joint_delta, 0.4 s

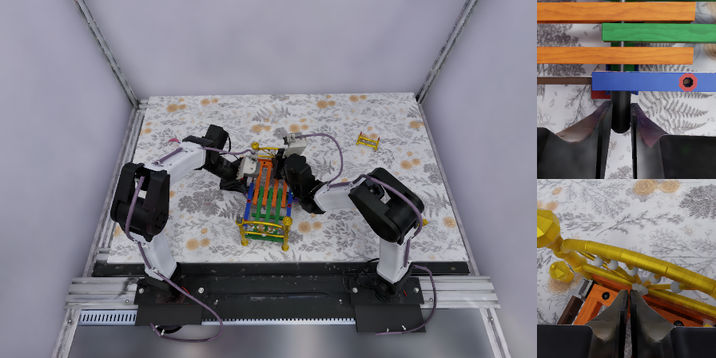R joints 43 109 50 43 21 22, 398 6 97, 90 36 -25, 29 -92 -27, 3. L joints -20 104 70 -44 43 74, 308 105 67, -9 -69 -72, -99 14 -1, 15. Camera -180 10 949, 51 2 -86, 0 -100 -2

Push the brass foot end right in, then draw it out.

R478512521484468487501 L500500499500501500485
